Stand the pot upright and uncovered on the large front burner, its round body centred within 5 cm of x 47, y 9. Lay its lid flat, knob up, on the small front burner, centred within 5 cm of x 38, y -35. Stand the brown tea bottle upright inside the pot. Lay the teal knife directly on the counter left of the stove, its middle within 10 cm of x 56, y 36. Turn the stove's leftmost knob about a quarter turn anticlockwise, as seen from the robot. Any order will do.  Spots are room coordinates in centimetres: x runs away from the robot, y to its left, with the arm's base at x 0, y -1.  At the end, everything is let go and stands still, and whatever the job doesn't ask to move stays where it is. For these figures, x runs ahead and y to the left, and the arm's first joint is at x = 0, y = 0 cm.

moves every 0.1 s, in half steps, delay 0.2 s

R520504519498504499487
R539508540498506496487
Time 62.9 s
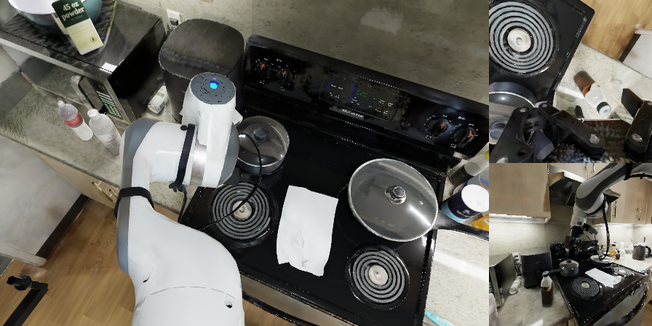C563 R468681342479597510402479494088e488596218

R559512560495510493490
R571514574495512491500
R572516579495514491500
R571516580494514492500
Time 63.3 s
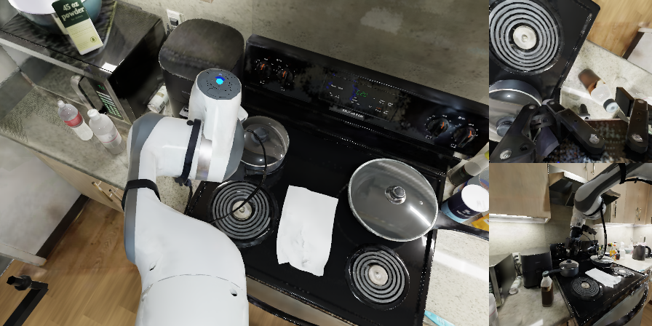C563 R474682347481598510402481497075e489597222

R570514579494514492500
R571512577492514491500
R571512574492514491500
R569510573492514491500
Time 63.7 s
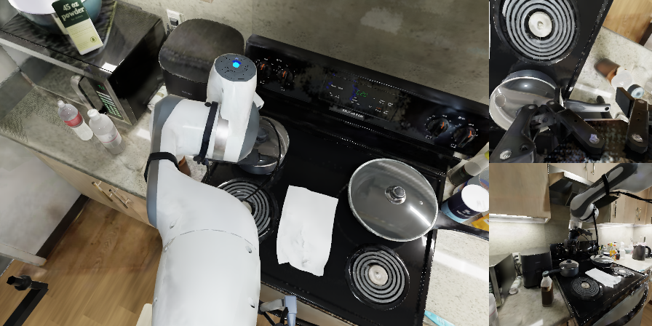C563 R484685358486599510401485503075e490598233

R569510573491514492500
R571510574491514492500
R571512574491514492500
R572514576492514491500
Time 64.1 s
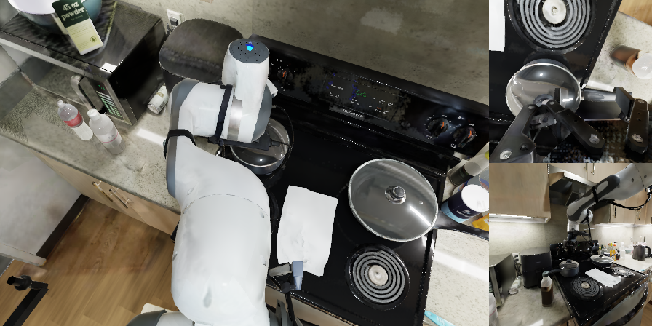C563 R492687366490599508401489509075e492601243

R571520574492514491500
R569524573492514491500
R549518554492510494500
R543524546492510494500
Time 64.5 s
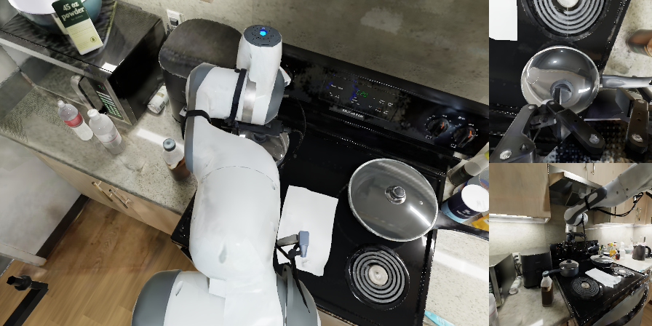C563 R502690376494600506401493515075e494606253

R536528538495510493500
R534528534495510493500
R528520523497508495500
R522520518497508495500
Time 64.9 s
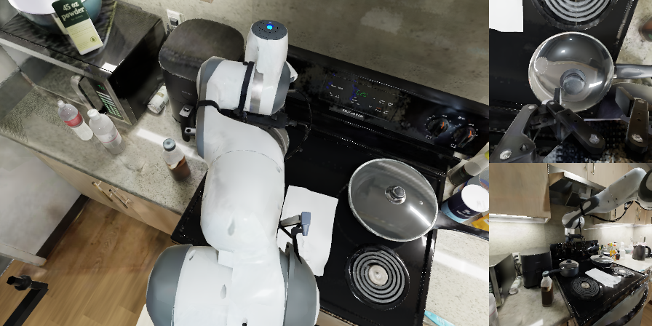C563 R508695383496600504402496519075e496611261

R517520511497506495500
R514520509497506495500
R512520507498506496500
R512518507498506496500
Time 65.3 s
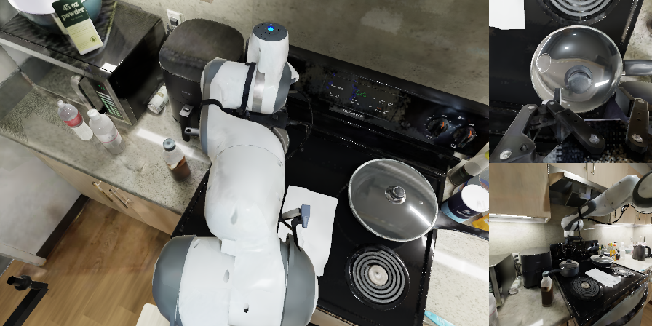C563 R510699385498600503402497522075e496614265

R511516509498506496500
R512516510499506494500
R512514510499506494500
R511510512501504496500
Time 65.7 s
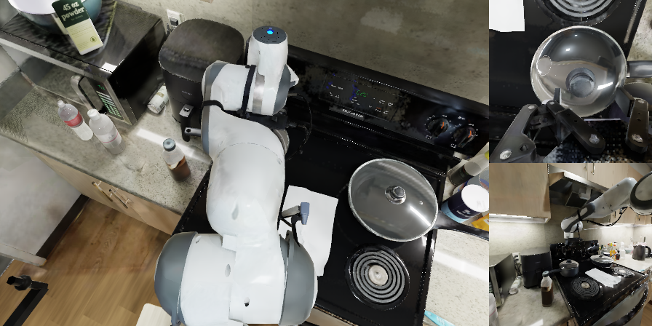C563 R510702385498600501403498523075e496615266

R509504510
R509500510
R509498510
R509498510
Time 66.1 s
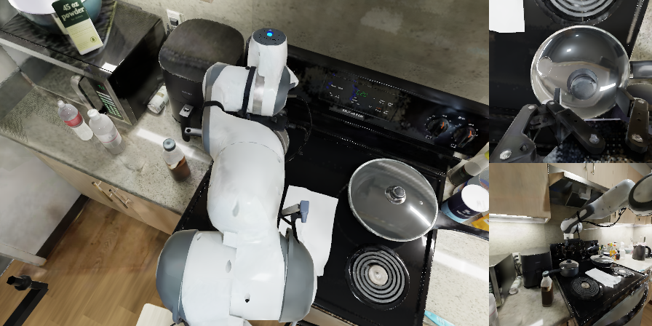C563 R511704385499600500403499524075e496616267

R508498509
R506498508
R502500507
R501500506
R500502503
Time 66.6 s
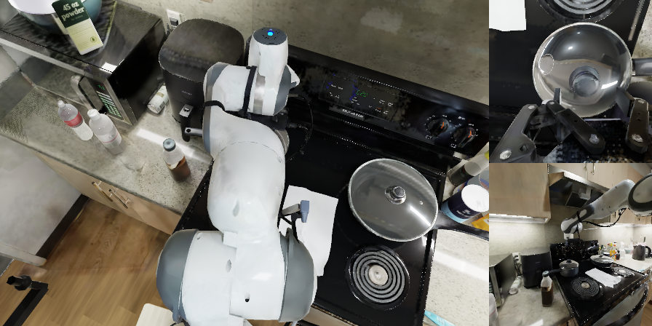C563 R512703386500600501403500525075e496616268

hold
hold
hold
hold
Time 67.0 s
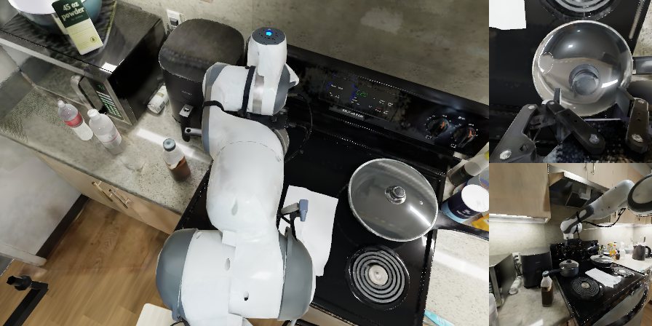C563 R512704386501600502403500525075e496617268

hold
R497512500498500499500
R496526502496500499500
R495540503
R496548505496500499500
R499546504
R500542503
R502530501
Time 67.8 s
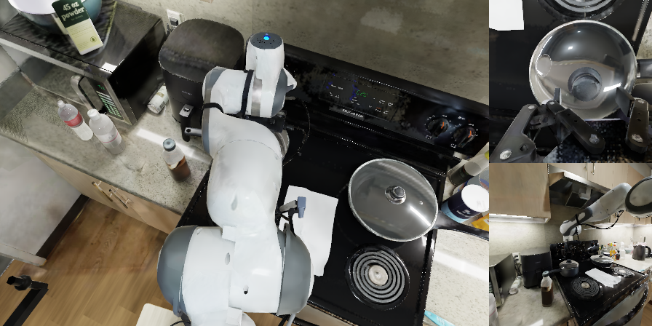C563 R511709387501600500403501525075e496618270

R500522500
R500514497
R500510497
R499506494500500500460
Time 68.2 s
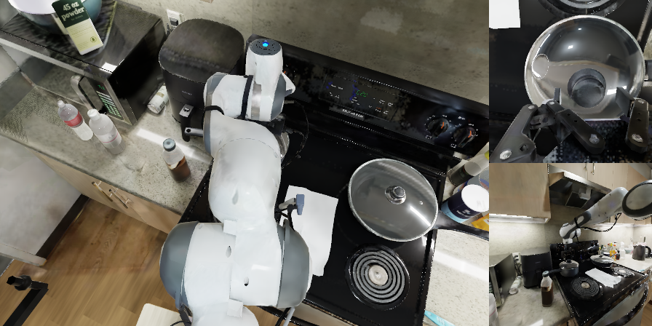C563 R511714387501600499403502525075e496620272

R499504494500500500460
R499502494500500500460
R499502494500500500460
R499502494500500500460
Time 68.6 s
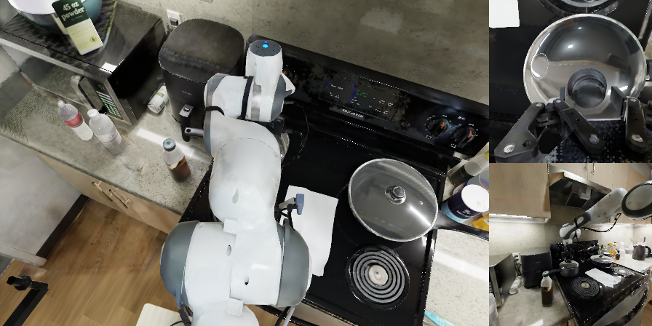C563 R511715388501600499403502525054e496620272

R499502494500500500460
R498502493499500502460
R498502493499500502460
R498502493499500502460
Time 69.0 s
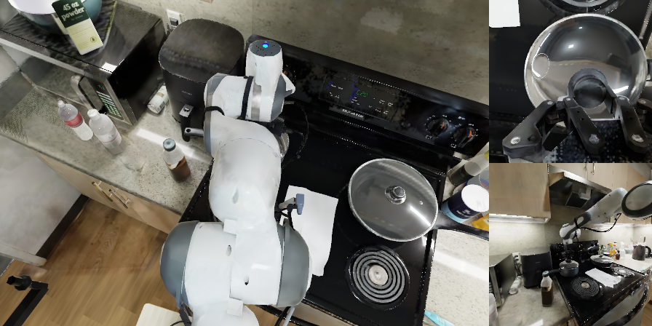C563 R511715388502600499403502525043e496620272

R498502493
R498502493
R498502493
R498502493
R498492493
R498482493
R498460493
R498436493
R502414488500500503490
R507394485
R506408487
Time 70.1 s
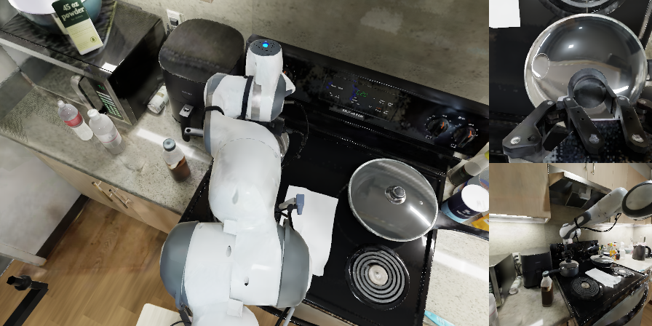C563 R511712387502600499403502525043e496619271

R505428491
R503452497
R500468500
R502474501
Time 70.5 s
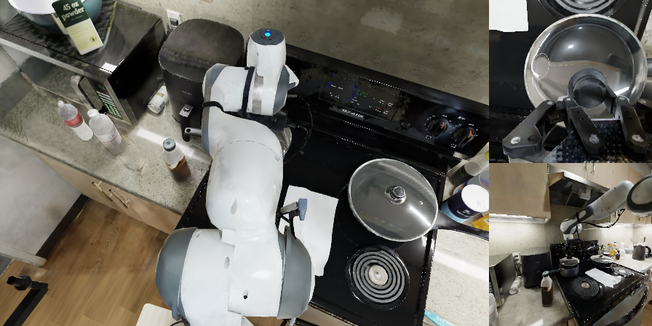C563 R512704386502600500403502526043e496617268

R502474501
R500474503
R500478503
R499486504
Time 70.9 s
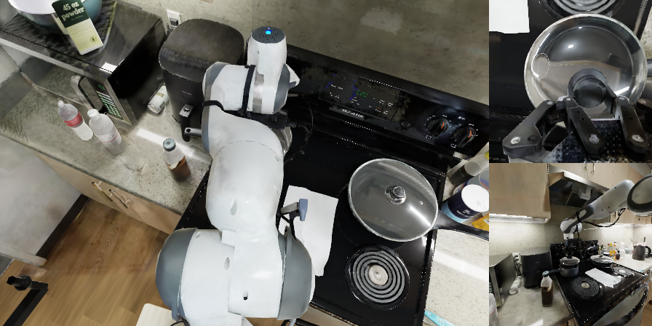C563 R512703385501600499403502526043e496617268

R499494502
hold
R497504500
R497504500
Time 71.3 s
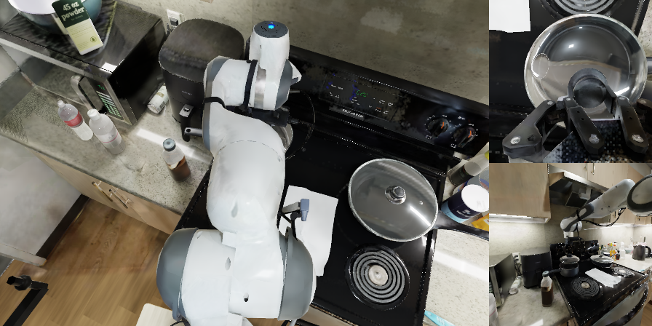C563 R513700386500600499403501525043e496617268

R500504500
hold
hold
hold
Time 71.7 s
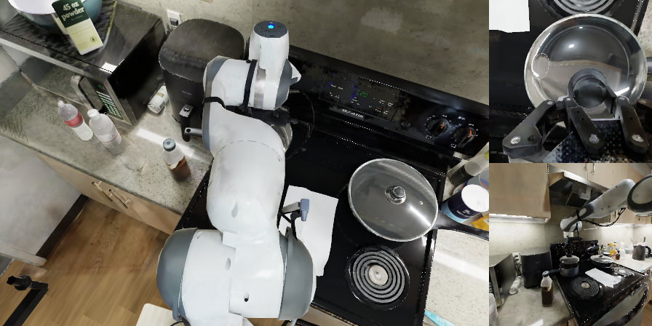C563 R512701385500600499403500525043e496616268

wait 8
R515500479
R528500453503502500490
R542498431
R550492414503504500490
R551488404
R548486402
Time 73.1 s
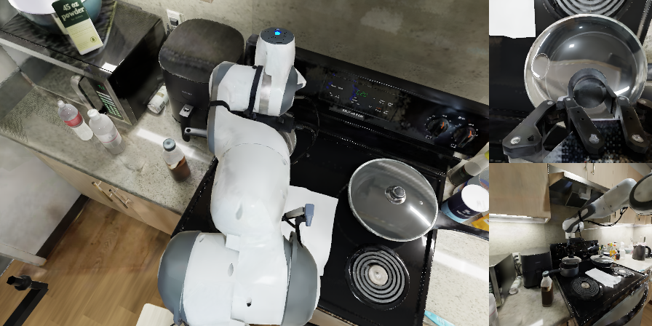C563 R516703381500600498403500526043e497614265

R545488402506504499490
R544490404506504499490
R542490405506502499490
R544492407506502499490
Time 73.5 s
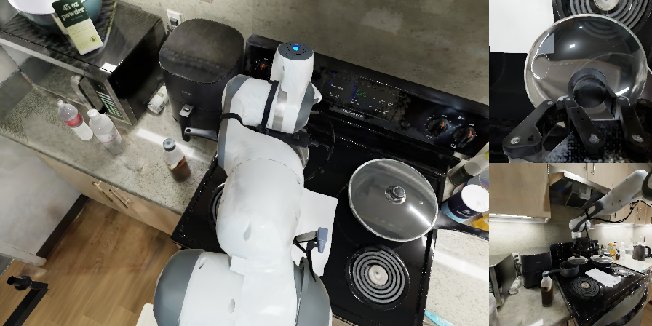C563 R526702367500600497404501528043e499608255

R544492407507502498490
R546490408507502498490
R546490408507502498490
R546490411507502498490
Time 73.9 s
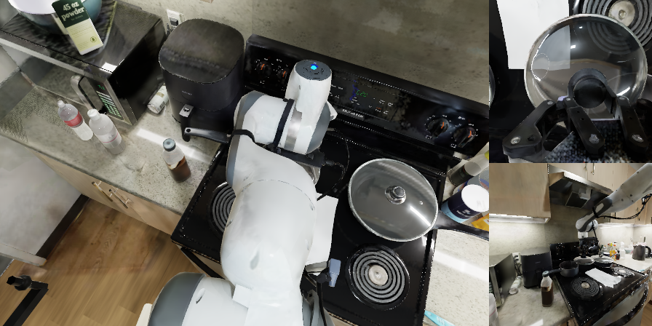C563 R533702354499600497404500529043e499603246

R546490411507502498490
R547490412507502498490
R549490413505502497490
R550490414507502495490
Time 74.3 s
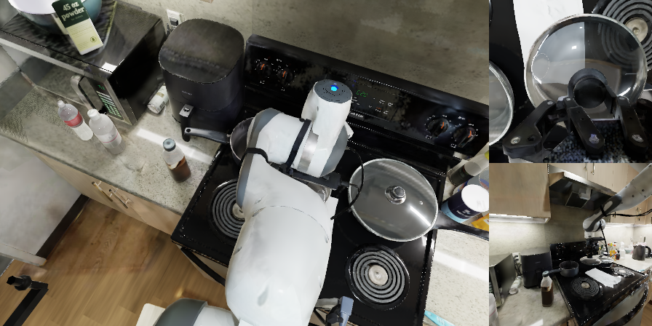C563 R540702342498600497405499531043e499600237

R553490414507502495490
R555490415507502495490
R556490417507500495490
R557492420505500494490
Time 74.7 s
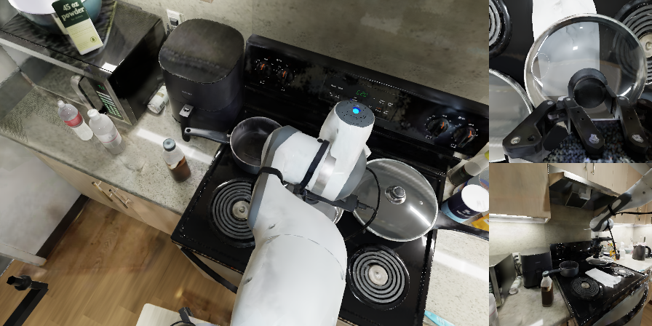C563 R548702329498600497405499533043e498598230

R558492421505500494490
R558494424505502494490
R561496426505502494490
R563496428505502494490
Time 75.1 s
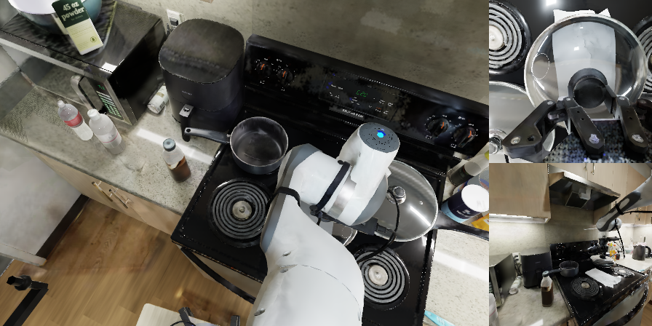C563 R555703319498600497406499533043e498597224

R566496430505500494490
R568496431505500494490
R569498433505500494490
R571498434505502494490
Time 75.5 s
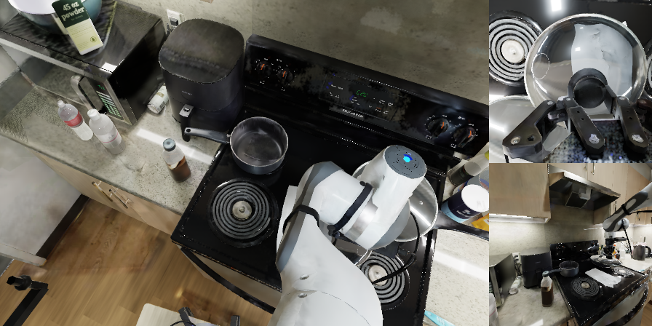C563 R564704308498600497406499535043e498597220

R572500435505502494490
R574500439505500494490
R574500439505500494490
R576502441505500494490
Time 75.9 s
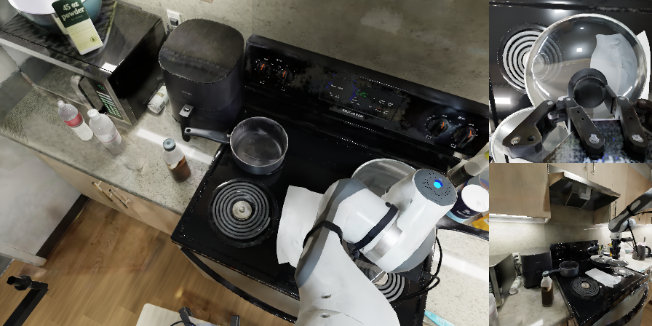C563 R575705296497600498407498537043e499597217

R577508442502502494490
R579514443502502494490
R578530450501502493490
R577544455501500493490
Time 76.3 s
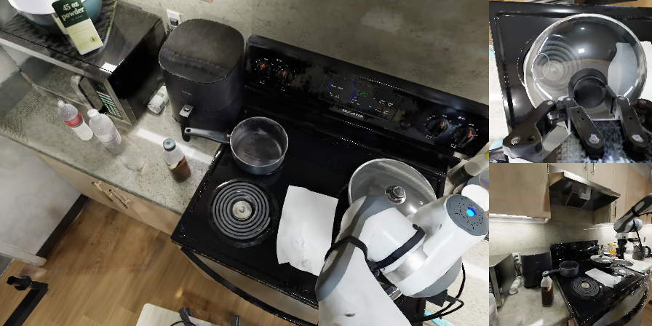C563 R584706288497600499407498538043e501597216

R565564468
R555578478
R540584492
R530582502
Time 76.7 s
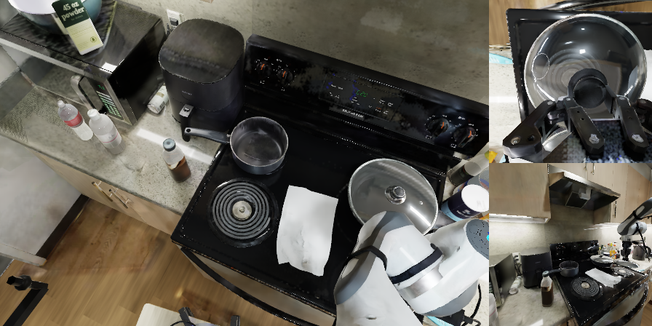C563 R592712280498600499408499538043e504597219

R525566505
R520554507
R519542508
R518532507
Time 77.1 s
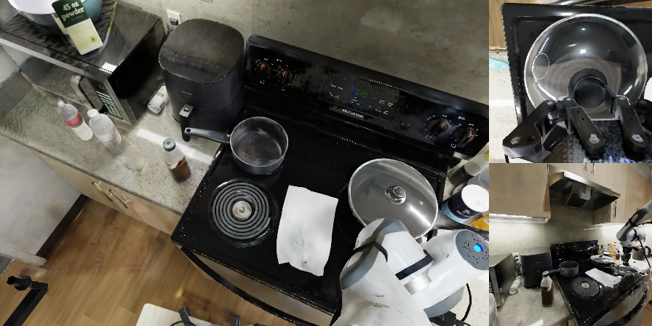C563 R595724279498600498407499538043e508599226

R516526508
R515522507
R514518509
R514516509
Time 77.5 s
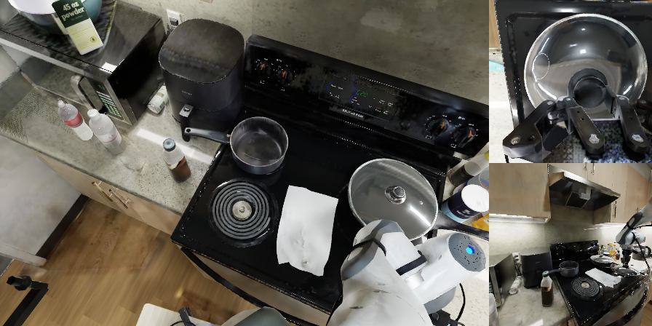C563 R595730279498600498407499538043e510600230

R514516509
R512516510
R511512509
R512506507
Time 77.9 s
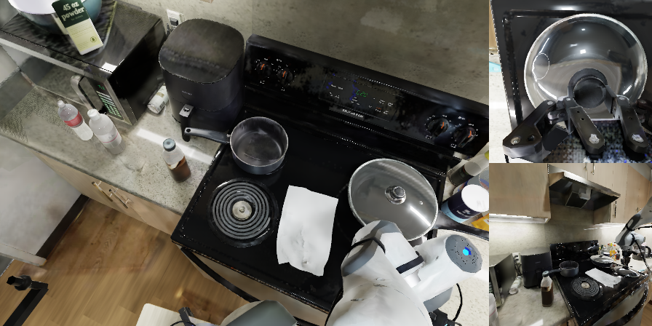C563 R595733279498600498408499538043e511601232

R511504506
R511504506
R511504506
R511504506
R509504505
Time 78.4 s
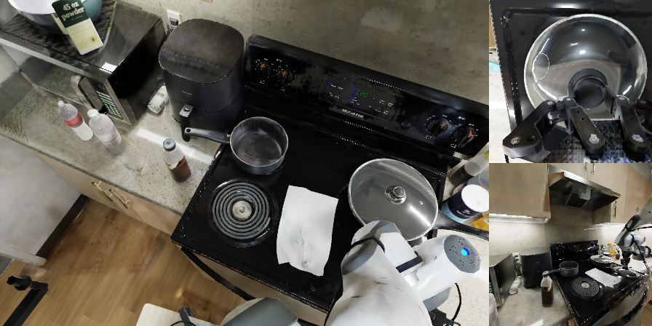C563 R596734279499600498407499538043e512601233

R505502504
hold
hold
hold
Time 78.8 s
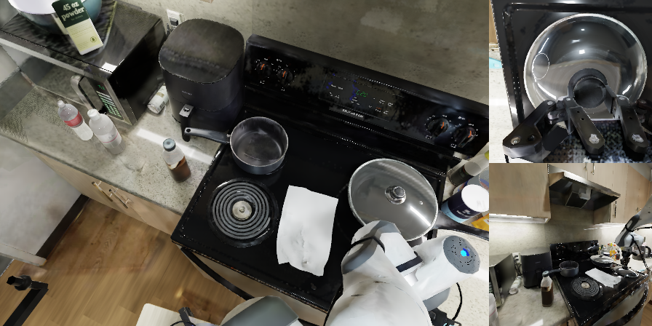C563 R597734280500600499407500538043e512601233

hold
R498502499500500500524
R498502499500500500524
R498502499500500500524
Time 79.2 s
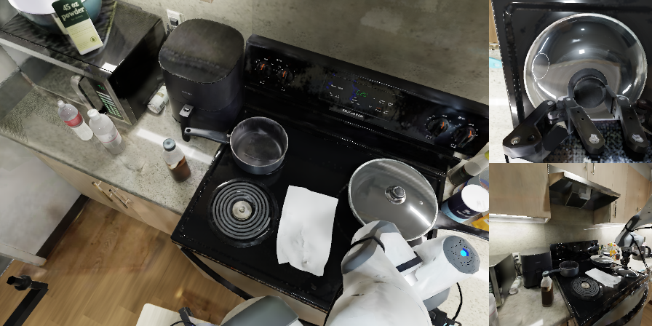C563 R597734280500600499407501538043e512601233

R498502499499500502517
R498500499499500502508
hold
hold
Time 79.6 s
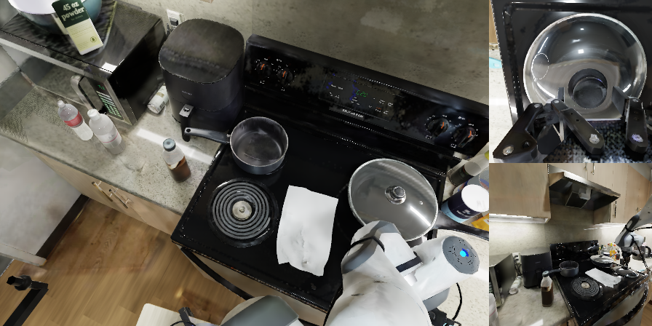C563 R597734280500600499407501538067e512601233

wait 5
R500480500500496500500
R499462502500494500500
R493436505502488501500
R486412507503484500500
R470400517503480500500
R455400525504480498500
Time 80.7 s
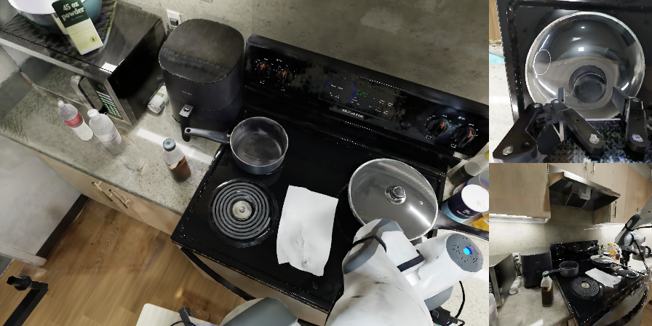C563 R598730281500600500406500534067e511600231

R439414535504478498500
R429430542504480498500
R422450544503480500482
R418464546501480498482
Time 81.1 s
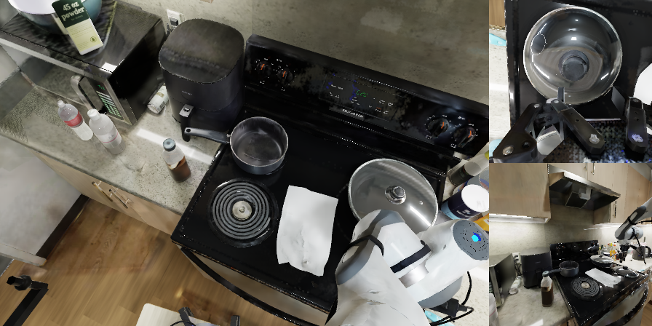C563 R593718286500600502403500525067e506598225

R418474546501482498485
R416480547501482498495
R418486546501484498500
R418490546503484497500
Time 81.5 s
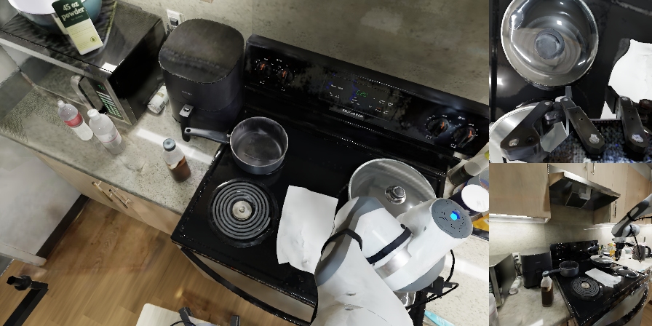C563 R582713296500600505401499514048e502597221

R418492546503484497500
R418492549504484495500
R421492551504484495500
R424494554507486495500
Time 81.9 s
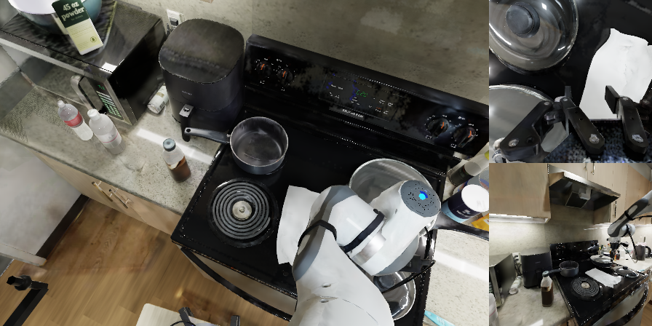C563 R569713306499600505400499502049e500597220

R425494555507486495500
R427496556508486496500
R426496558508486496500
R426496561508486496500
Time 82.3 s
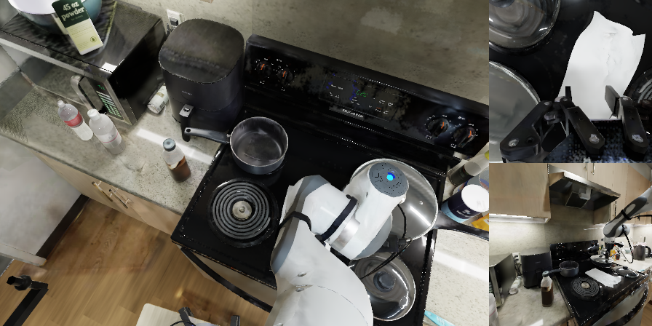C563 R558713315499600505400500491049e498597221

R428498562508486496500
R429500563508486496500
R431502565508486496500
R431502567507486498500
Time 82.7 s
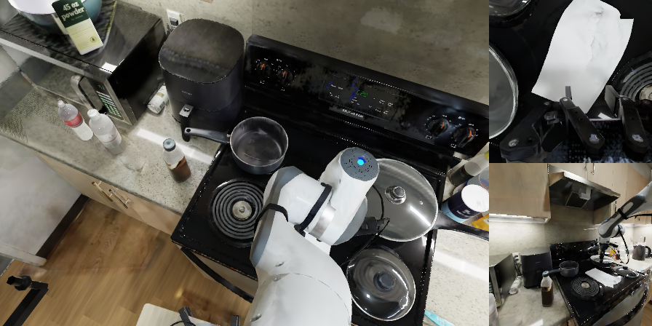C563 R546712323499600508402501481049e497597223

R434504570507486498500
R434502573505484497500
R437502575505484497500
R436504577507484498500
